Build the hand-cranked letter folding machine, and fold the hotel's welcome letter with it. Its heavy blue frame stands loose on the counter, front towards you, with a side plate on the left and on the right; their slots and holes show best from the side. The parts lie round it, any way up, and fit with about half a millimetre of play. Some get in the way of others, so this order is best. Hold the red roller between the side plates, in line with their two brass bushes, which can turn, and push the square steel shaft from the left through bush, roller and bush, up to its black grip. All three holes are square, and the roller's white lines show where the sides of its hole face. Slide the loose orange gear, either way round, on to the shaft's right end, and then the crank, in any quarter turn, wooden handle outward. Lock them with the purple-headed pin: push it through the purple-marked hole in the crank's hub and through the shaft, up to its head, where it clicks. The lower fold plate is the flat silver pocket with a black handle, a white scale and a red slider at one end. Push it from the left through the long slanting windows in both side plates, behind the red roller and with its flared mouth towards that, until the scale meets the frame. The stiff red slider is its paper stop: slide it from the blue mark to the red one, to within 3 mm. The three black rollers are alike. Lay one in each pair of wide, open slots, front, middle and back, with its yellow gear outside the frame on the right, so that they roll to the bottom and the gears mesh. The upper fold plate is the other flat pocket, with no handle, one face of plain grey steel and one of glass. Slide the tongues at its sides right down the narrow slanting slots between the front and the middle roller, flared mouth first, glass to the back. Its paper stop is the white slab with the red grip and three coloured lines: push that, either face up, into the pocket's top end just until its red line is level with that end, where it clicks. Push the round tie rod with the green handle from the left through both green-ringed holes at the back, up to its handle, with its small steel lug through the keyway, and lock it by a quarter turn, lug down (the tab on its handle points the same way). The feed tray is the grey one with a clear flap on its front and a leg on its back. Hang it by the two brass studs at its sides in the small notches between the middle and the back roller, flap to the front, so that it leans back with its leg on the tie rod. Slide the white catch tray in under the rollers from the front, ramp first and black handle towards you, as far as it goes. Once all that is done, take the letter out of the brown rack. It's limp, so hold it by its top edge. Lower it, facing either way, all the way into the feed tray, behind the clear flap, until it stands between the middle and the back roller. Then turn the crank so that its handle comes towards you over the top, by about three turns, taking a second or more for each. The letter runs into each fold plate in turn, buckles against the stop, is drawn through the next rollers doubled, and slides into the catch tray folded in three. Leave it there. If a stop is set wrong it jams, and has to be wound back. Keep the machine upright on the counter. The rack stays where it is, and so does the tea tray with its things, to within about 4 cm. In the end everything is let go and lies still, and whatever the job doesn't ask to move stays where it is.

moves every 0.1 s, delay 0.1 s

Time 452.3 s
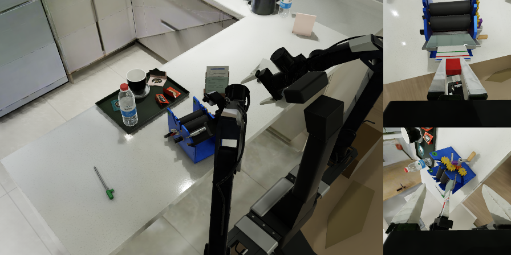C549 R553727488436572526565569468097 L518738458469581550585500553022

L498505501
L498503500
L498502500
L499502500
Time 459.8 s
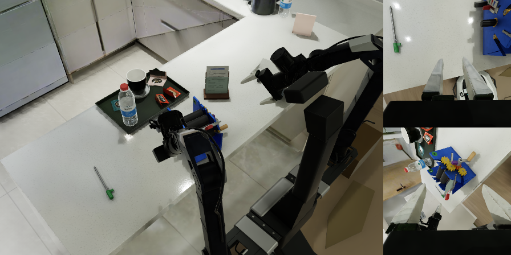C549 R553727488436572526565569468097 L475747434472585545585500552032

L478510487
L479511487
L474513486499501499500
L466516481
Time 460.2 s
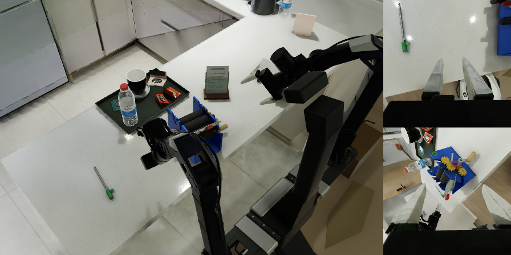C549 R553727488436572526565569468097 L464751428473585545586500552032

L478512486
L479511487
L475512487499500499500
L466515481
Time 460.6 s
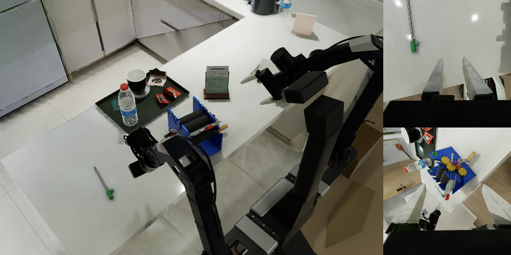C549 R553727488436572526565569468097 L455756423473586543585501552032

L478511488
L478510488
L473511488500501499500
L467512483
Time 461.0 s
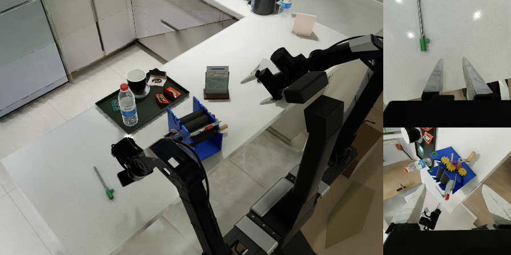C549 R553727488436572526565569468097 L447760419474587542585500552032

L477510487
L483508490
L483506492500500500500
L483506491
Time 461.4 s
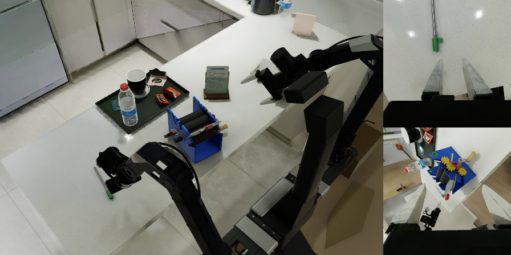C549 R553727488436572526565569468097 L439764415474587541585500553032

L485505493
L489504494
L491503495
L492503495499500499500
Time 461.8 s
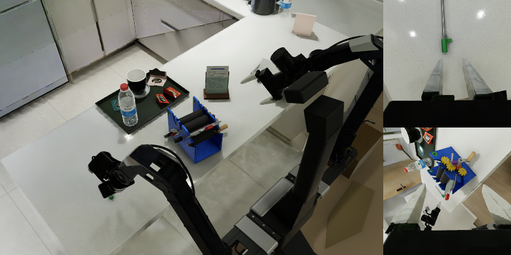C549 R553727488436572526565569468097 L433766412474587541585500553032

L492503496
L492503496
L493503495
L495502496
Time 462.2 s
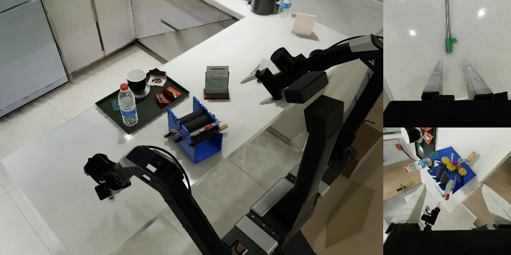C549 R553727488436572526565569468097 L431767411475588540585500553032

L497500498
L498499499
hold
hold
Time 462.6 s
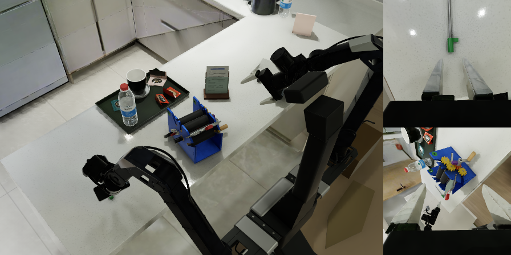C549 R553727488436572526565569468097 L430767411475588540585500553032

hold
hold
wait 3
L498514504
L495527508500499500500
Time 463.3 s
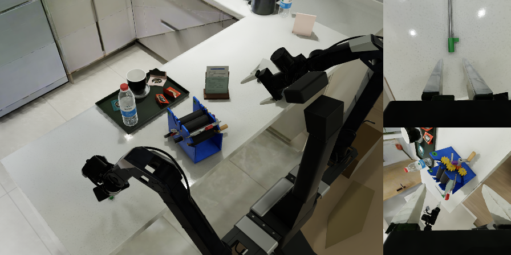C549 R553727488436572526565569468097 L429768411474588541585500553032

L496533509500498499500
L500530508
L500523507
L499518506
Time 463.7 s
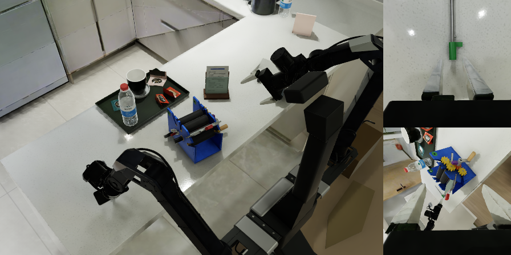C549 R553727488436572526565569468097 L427779414475588541584499554032

L499514505
L500511504
L500508504
L499507505
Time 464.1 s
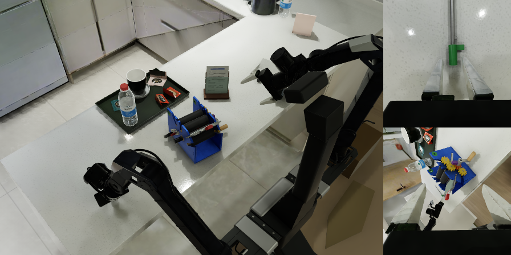C549 R553727488436572526565569468097 L427783414475588540584499554032

L499507506
L499507505
L499507505
L499505504
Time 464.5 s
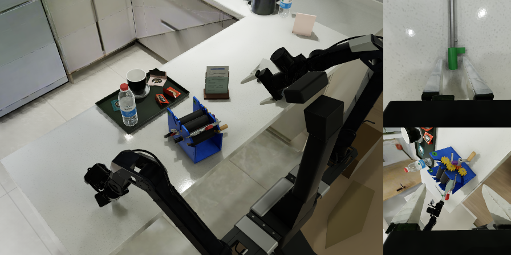C549 R553727488436572526565569468097 L426786416475588540584499554032

L500503503
L500501502
L500500502
L500500502
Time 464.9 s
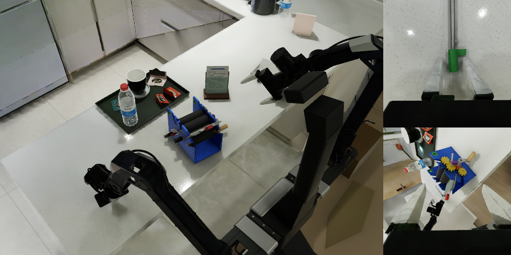C549 R553727488436572526565569468097 L426786416475588540584499554032

L501500502
L501500502
hold
hold
hold
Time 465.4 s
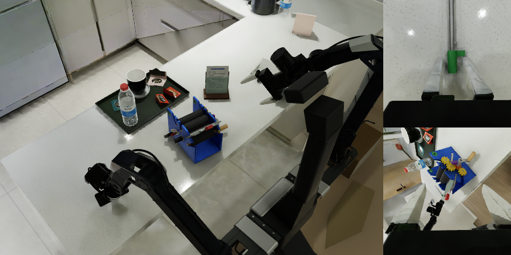C549 R553727488436572526565569468097 L426786417475588540584499555032

hold
L500500500500499501467
L500500500500499500467
L501500500500500500482
L500500500500500500486
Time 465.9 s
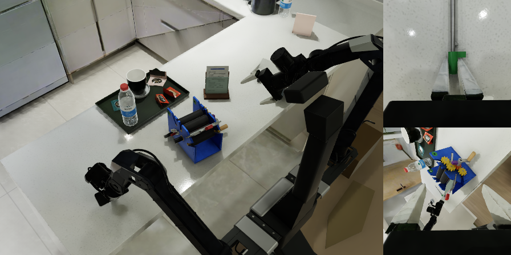C549 R553727488436572526565569468097 L426786417473588540583500555015

L500500500500500500486
L500500500500500500486
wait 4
R496501496503495500460 L501485500
R493501493506490500460 L502470500
R492502492507490499460 L501462501
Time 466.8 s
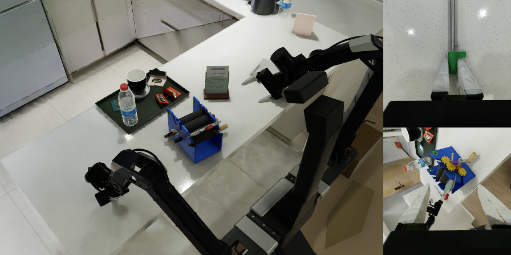C549 R553726487435572526566570473073 L427785416475589539583499555015

R492503491507489499465 L509464502501505506490
R491503491507488499478 L521471499500509507490
R492503492506490499492 L528479497498509505490
R491503491506490500500 L531483495498509506490
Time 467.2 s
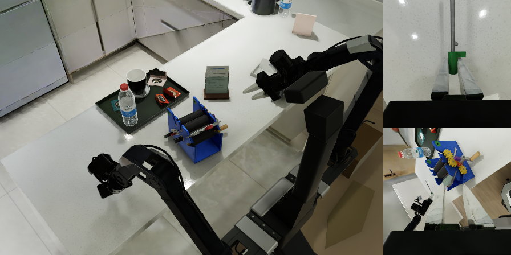C549 R549727484432570523570571493029 L433772416473587541588505548015

R491503490507488500500 L533484496498510507490
R492503491506489499500 L532485496499510507490
R492503492506490499500 L532485496499510507490
R490503491508489500500 L533485495498510507490
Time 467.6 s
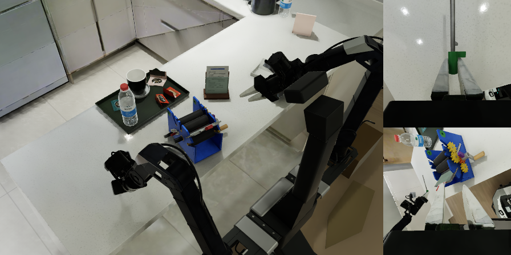C549 R546727481430568519571570511029 L446766414471586542592514535015

R490502491507489501500 L532485496498510507490
R492503490507489500500 L532484497499511507490
R492503491508489500500 L533484496499511508490
R492503491507490500500 L532485496499510507490
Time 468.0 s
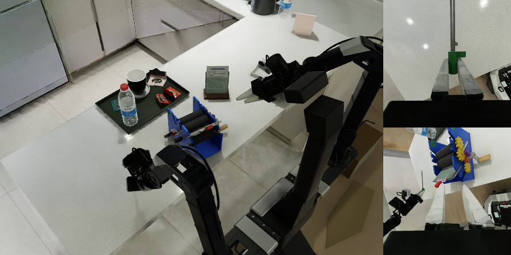C549 R543727478426566516567568531029 L459761412469584544595524521015

R491504491506490500500 L532485496499510507490
R491503491507489500500 L533484496498511507490
R492503491507490500500 L532485496498511507490
R492503491507490501500 L532485496499511507490
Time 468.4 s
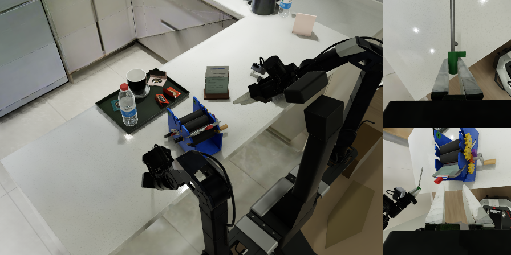C549 R540728475424564512561564546029 L471755411467582546594533507015

R491503490508489501500 L534485496499511507490
R492504491508490500500 L532485496499511507490
R490504490509488501500 L519491498499506504490
R488503488511486502500 L506497499
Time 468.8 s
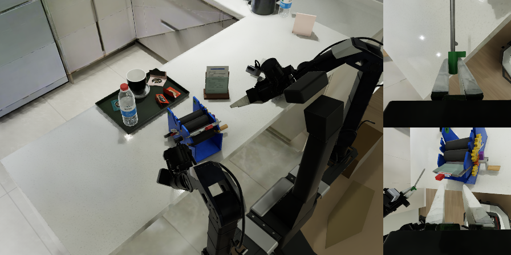C549 R536729472422562508552557564029 L482750409467581549591541494015

R488504488511485502500
R488504487511485502500
R488504488512486502500
R488504487512486502500
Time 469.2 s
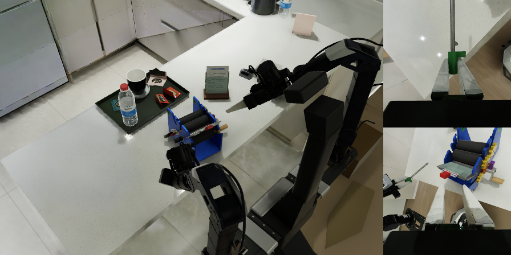C549 R531729468419558502534545582029 L482750409467581549591541494015

R488504487512486503500
R487503487512486503500
R488503488511487503500
R490503490509489503500
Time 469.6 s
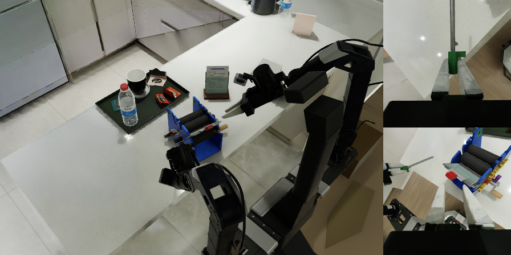C549 R527731463417556496515530594029 L482750409467581549591541494015

R492501491507492503500
R495501494504495501500
R496501494504495501500
R495501494505494502500
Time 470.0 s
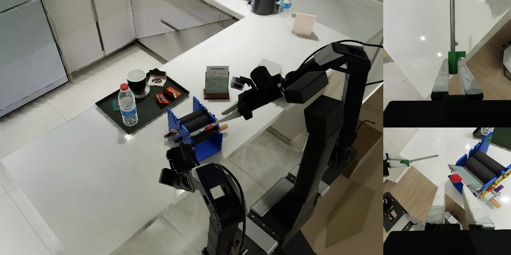C549 R525731461416554493506522597029 L482750409466581549591541494015

R494502493506494502500
R493502493506494502500
R495502494504495501500
R497500497
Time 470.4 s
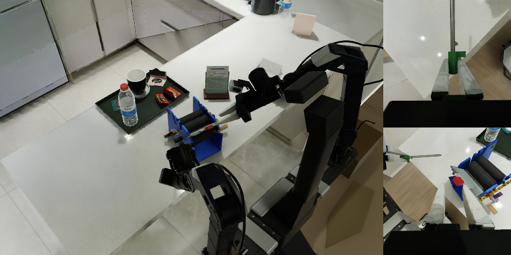C549 R523731460416553490498515599029 L482750409466581549591541494015

R499499498
hold
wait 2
R495501494506494503500
R490502490511489505500
